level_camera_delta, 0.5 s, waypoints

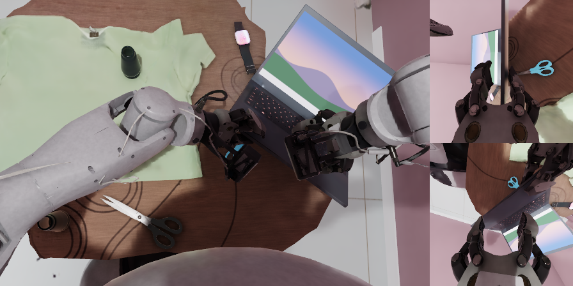R 282 571 107, -25 96 -12, -29 4 96, 75. L 205 659 160, 90 43 5, -34 78 -52, 34. Camera 831, 18 96 20, 98 -18 0

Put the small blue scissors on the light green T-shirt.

R469547448508464511499 L492500504494513492499
